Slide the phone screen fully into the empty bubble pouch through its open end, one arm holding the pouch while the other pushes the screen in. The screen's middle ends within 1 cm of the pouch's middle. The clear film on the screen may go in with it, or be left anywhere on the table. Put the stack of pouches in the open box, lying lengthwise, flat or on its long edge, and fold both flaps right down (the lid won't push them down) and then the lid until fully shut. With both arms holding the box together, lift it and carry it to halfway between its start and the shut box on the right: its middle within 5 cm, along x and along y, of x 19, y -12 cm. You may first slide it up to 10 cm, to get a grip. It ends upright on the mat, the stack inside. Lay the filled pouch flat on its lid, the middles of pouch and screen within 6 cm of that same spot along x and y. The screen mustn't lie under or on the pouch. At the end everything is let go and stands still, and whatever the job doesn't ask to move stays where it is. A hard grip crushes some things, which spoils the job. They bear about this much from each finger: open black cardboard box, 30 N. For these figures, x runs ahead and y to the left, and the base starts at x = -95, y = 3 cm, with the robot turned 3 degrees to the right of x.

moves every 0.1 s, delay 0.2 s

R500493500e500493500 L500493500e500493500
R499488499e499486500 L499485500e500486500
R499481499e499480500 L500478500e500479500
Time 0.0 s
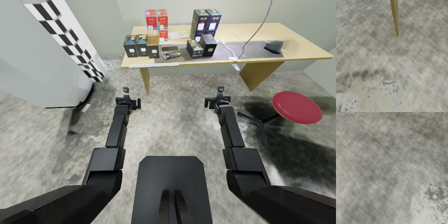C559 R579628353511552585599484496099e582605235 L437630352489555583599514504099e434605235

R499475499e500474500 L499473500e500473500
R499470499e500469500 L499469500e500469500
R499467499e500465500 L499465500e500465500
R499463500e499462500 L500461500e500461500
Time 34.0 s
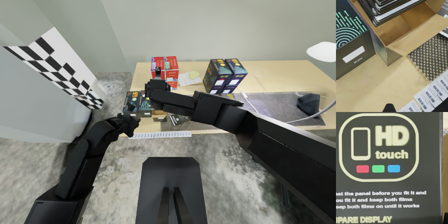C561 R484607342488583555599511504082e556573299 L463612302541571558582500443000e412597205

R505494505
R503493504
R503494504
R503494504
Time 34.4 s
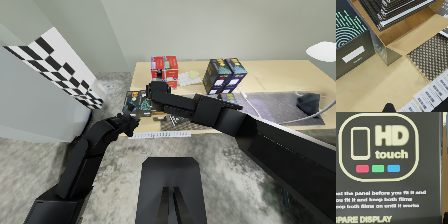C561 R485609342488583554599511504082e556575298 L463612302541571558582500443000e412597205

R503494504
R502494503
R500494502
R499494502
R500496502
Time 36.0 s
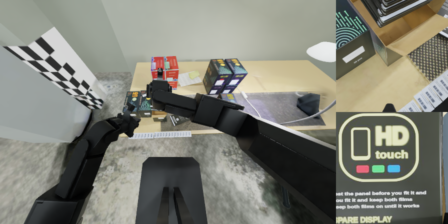C561 R486607343488583555599512504082e557575298 L463612302541571558582500443000e412597205

R500502500
R500505500
R501507499
R501511497498502500490
R502514497e497514488
R500516495e497516486
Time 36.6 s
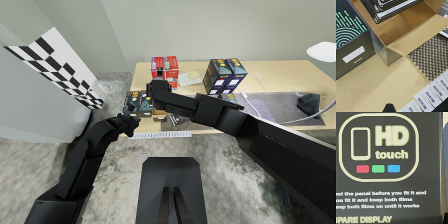C561 R486607344487581557599512504082e557575297 L463612302541571558582500443000e412597205

R500518492497501500490
R496515492
R496513494
R499513492497501500490
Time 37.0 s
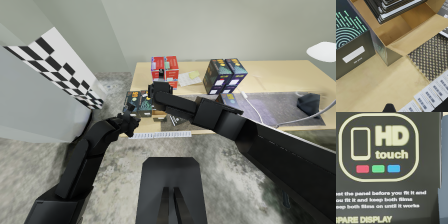C561 R487610344489581557599511503082e558578295 L463612302541571558582500443000e412597205

R500512489497501500490
R499510490
R501509488e500512488
R501508487e502512488
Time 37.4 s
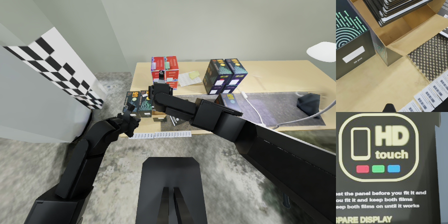C561 R487612344489582557599511503082e558580294 L463612302541571558582500443000e412597205

R500509487497500502490
R501507489
R504507489
R503508489
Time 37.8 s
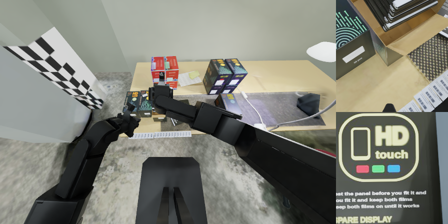C561 R488612342489581557599512503082e558582292 L463612302541571558582500443000e412597205

R501511491496500499490
R500514493495500497490
R499514496495500496490e493504495
R498514498495501496490e491503496
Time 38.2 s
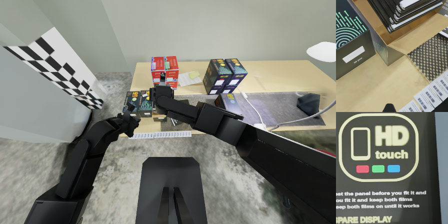C561 R489613341489583555599511503082e559582292 L463612302541571558582500443000e412597205

R496511497496501498490
R495512496496500498490
R497512498495501497490
R497511497496501498490
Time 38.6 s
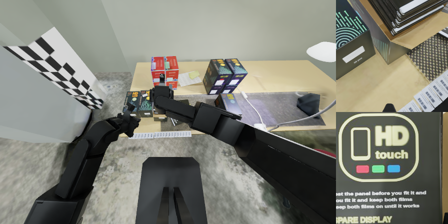C561 R489616341493585552600507502082e557582292 L463612302541571558582500443000e412597205

R495508499497500498490
R495508499496500497490
R495507500497500497490
R495507500497500497490
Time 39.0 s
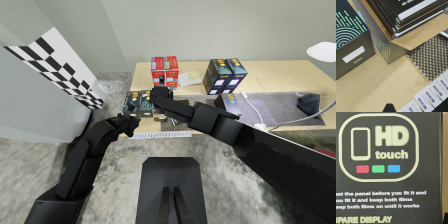C561 R489619341496588548600504500082e555582292 L463612302541571558582500443000e412597205

R496508500496500497490
R496506501497500497490
R497506500e494494504
R497508499e495495503
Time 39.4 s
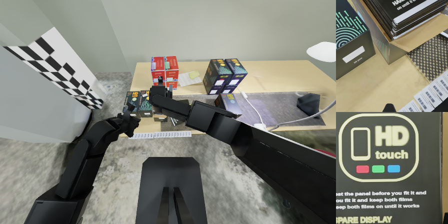C561 R488621342499589545600501500082e553580293 L463612302541571558582500443000e412597205

R498506500
R499508499
R498509499
R497510497
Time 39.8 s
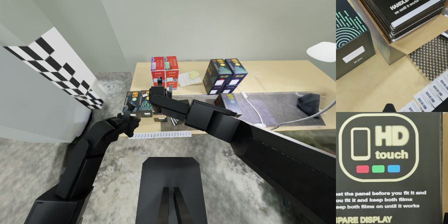C561 R488623343499589545600500500082e552579294 L463612302541571558582500443000e412597205

R498511496
R498513494497500500490
R498515492496501500490
R497516492497501500490
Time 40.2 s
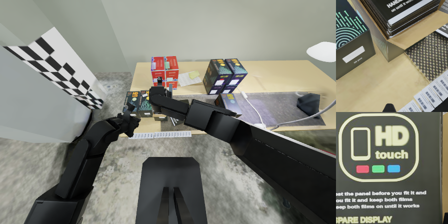C561 R488624344499589546600500501082e552580294 L463612302541571558582500443000e412597205

R496516492
R498516491497500500490
R498512492497500500490
R497509492497501500490
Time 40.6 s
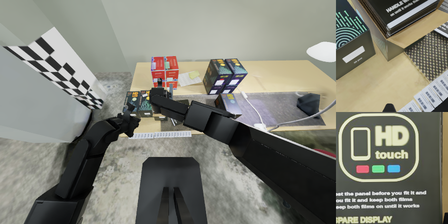C561 R488627344500589546600500501082e551581293 L463612302541571558582500443000e412597205

R497508492
R496507492
R497507492
R497507492
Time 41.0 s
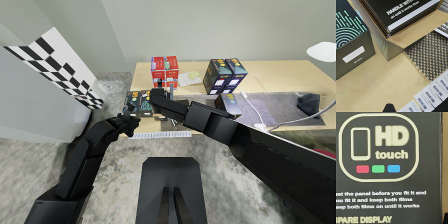C561 R488627344500589545600500501082e551581292 L463612302541571558582500443000e412597205

R497506494
R498503496
R499502497
hold
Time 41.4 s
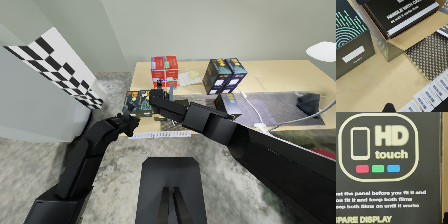C561 R487629343500590544600500501082e551582292 L463612302541571558582500443000e412597205

hold
hold
hold
hold
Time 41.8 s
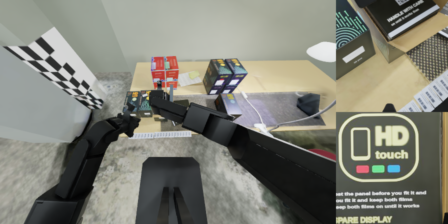C561 R487629343500590544600500501082e550582291 L463612302541571558582500443000e412597205

R500499500500500500514
R500498500500500500511
R500499500500500500508
hold
R502499501
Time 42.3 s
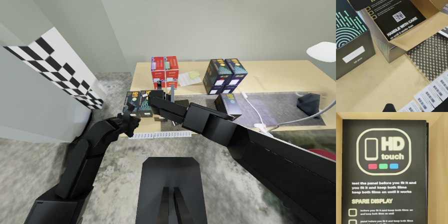C561 R486629342500590544600500501091e550582291 L463612302541571558582500443000e412597205

R502499500
R502499501
hold
R501486500
R500473500
R497459509504493500492
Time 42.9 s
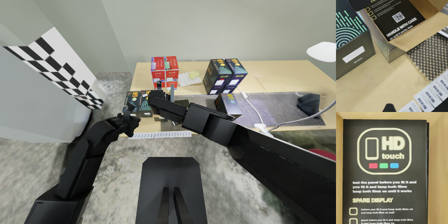C561 R487630341500591541600500499091e551581293 L463612302541571558582500443000e412597205

R497449519507489500492
R500456517506491500500
R499459513505491500492 L507508500496496500500
R497458511504489500492 L515517500492492501500
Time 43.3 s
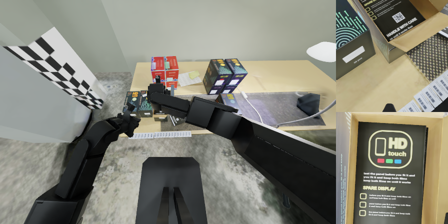C561 R486616343495591542599500510081e554573299 L463613302539572558583500444000e415598205

R499458513505490501495e513464522 L524515499492493498500
R509461512507488502490e526467518 L528517502492492497500
R519463510509484500490 L524522505491490500500
R518476505505490501495 L525517503493494497500
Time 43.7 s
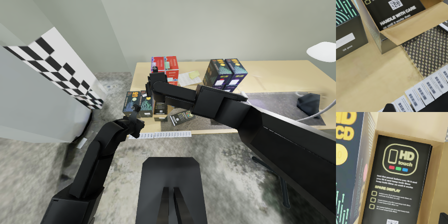C561 R485605345488589543597501525070e560567303 L467619301531578554589497454000e422602205

R522484503506491502491 L523513504497498497500
R527488499507487504491 L521515506498498499500
R531492499506491503500 L519513506
R534500495504492502491e545498486 L524511507
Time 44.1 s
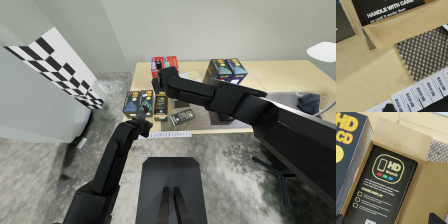C561 R493599346477585547590501543055e574563303 L474627302528582551592493460000e432606207

R528498492505487504491e547497482 L521511510
R529495495505490503500 L520510508
R535499496504492502491 L513502512498500499500
R532498494505487503491 L507496518
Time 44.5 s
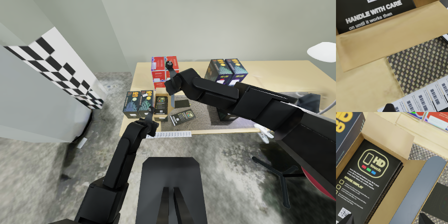C561 R507600345468582548584501554046e593563297 L482632304529582550591492460000e437608210

R530498495504491502500 L506491520500500499500
R533503499505492502490 L506489516498500499500
R527507495506485504490 L505486515496500500500
R529519497504487503485 L505481521497499499500
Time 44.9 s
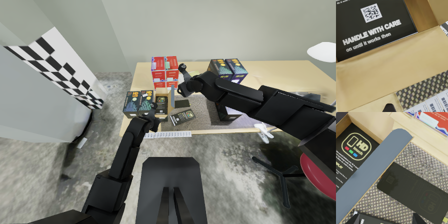C561 R516600343455576547572501569032e608560288 L483631309528584547591491460000e439609217

R528527503504490503491e520499480 L505480523497499499500
R518530503503490503487e509504487 L506488523495500500500e501498536
R514532502502492503492 L505493526495499500500e498496538
R514530505503492502487 L504502523495501501500
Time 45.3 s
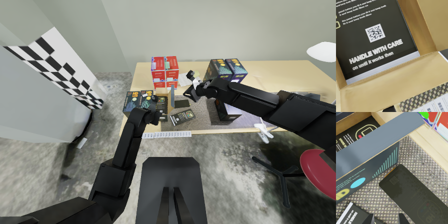C561 R522608340438568539555501584013e617559282 L484625317528587541592488463000e441610228

R516531504503491501492 L501509519494500501500
R513523502501496499500 L499515513493500502500
R510513503 L502513512495500501500
R503502500 L502513509496500500500e493495515
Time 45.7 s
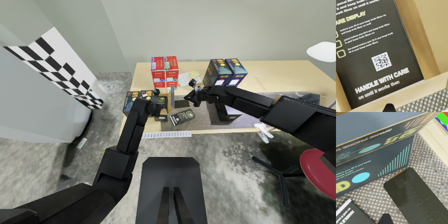C561 R525618341430563535544500590000e617560281 L484627324526590535592487463000e441609238

L502513508496500500500e490494515
L498508505498501502500
L498503504
L499490507
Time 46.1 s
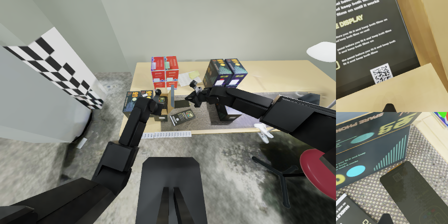C561 R525618341431563535545500589000e617561281 L485631327527591531592485463000e439608243

L499476514
L501475516
L503480525502498499500e494489527
R501499501 L503486529e494487533
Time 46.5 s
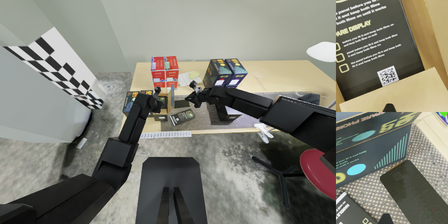C561 R525618341431564535545499590000e617561281 L485625331527592530592485465000e439605250

L500484538501499501500
L499489527
L501494524499497499500
L502495530498497498500e497483530
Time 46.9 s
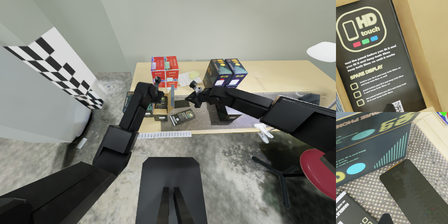C561 R526618341431564535545499590000e617561281 L485620342526591532593486466000e438602260

R500498501 L504488540499497498500e497477539
L501487532
R500498501 L498496528500498501500
L501501530499498500500
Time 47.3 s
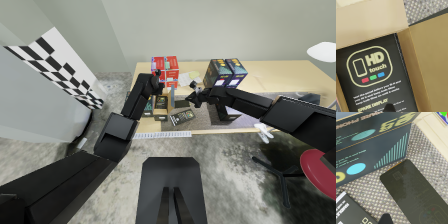C561 R526618341431564535545499590000e617561281 L486616354527591532594483469000e438596271

L502498533498498499500e501477530
L505494536e502473533
L502500536
L501504523
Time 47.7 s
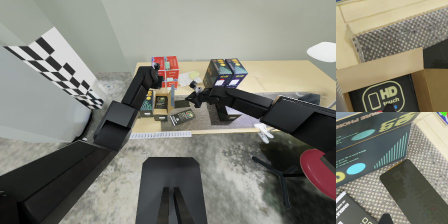C561 R526619341431564535545499590000e617561281 L485616368527591533594482472000e438589281

L504509519
L508514521
L506520514
L504524505
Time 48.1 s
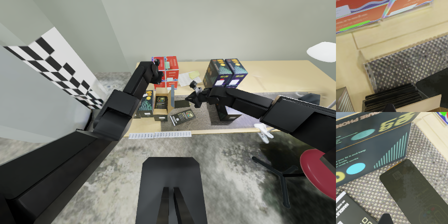C561 R526619341431564535545499590000e617561281 L485620376526591533595483472000e440583287

L505528496
L506528492
L506512485
L506500477
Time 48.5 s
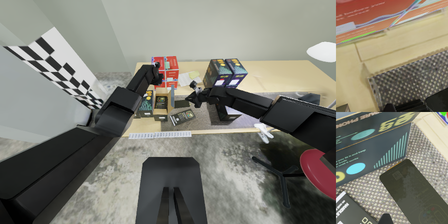C561 R526619341431564535545499590000e617561281 L484627379526590534595483473000e441582289

L506490476
L504489477
L500494476
L498497475e486511482
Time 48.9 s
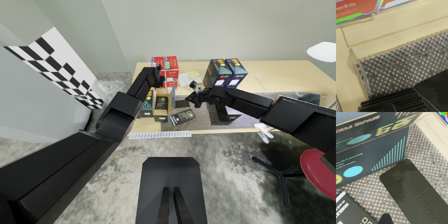C561 R526619341431564535545499590000e617561281 L487625369527591531594481473000e439587284

L499503476e486509483
L498508478
L501512481
L502515484
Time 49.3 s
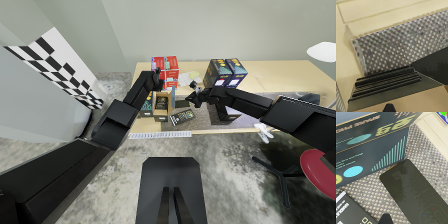C561 R526619341431564535545499590000e617561281 L486626362527591531594482473000e436590278

L500515488
L499515490
L498510492
L498505495e495498499
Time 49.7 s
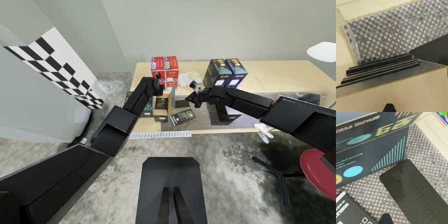C561 R526619341431564535545499590000e617561281 L486631358527591532594481473000e435593274

L496492494e491496500
L494480493500501501500
L487474489504505501500
L481475483507509500500
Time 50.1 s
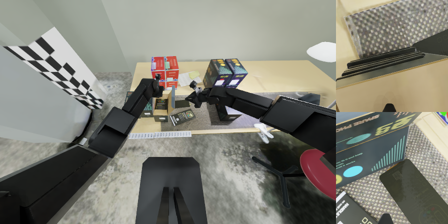C561 R526619341431564535545499590000e617561281 L484629356526592530595482473000e432593273

L481487484505506501500
L481492482504505501500e470494485
L484487482505507500500e468491487
L478487483506508503500
